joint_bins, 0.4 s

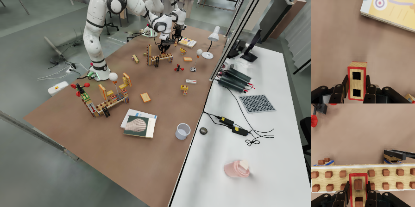R joints 52 27 -2 -102 3 129 88, 411 -20 127, -2 -1 -100, -63 -78 2, 32. L joints -89 16 63 -145 -28 149 -103, 419 365 71, 0 0 -100, 98 22 0, 33. Camera 865 -1173 860, -23 55 -80, 89 46 6

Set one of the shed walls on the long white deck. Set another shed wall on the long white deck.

128 128 128 128 128 128 128 1 128 128 128 128 128 128 128 0
